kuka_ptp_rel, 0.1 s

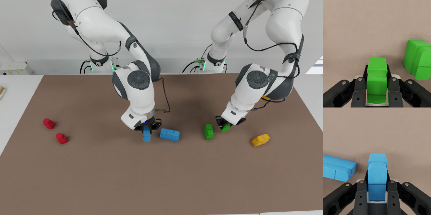R joints 12 32 20 -89 -10 120 34, 608 -69 76, -1 3 -100, 0 -100 -3, 31. L joints -134 -34 114 -113 36 120 -35, 577 314 53, -5 2 -100, 1 -100 -2, 31. Camera 989 -29 791, -59 4 -81, 3 100 2

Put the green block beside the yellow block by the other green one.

R: PTP_REL {A1 0.20, A2 0.01, A3 -0.17, A4 0.03, A5 -0.07, A6 -0.02, A7 -0.04}
R: GRIP(0.0)
L: PTP_REL {A1 -0.06, A2 -0.08, A3 0.02, A4 0.22, A5 -0.10, A6 -0.11, A7 0.03}
L: GRIP(0.0)
